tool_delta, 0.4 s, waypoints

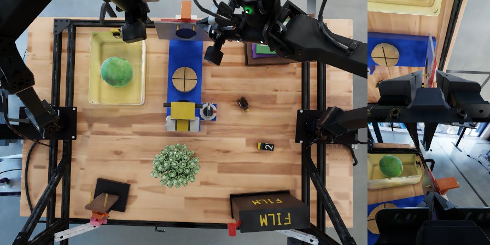R 36 521 277, -76 53 37, 32 -19 93, 0. L -107 513 298, 30 95 8, -8 -6 99, 19. Camera 737, -2 100 3, 100 2 0

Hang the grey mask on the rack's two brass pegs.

R500500500500500500500 L518510581511511510499
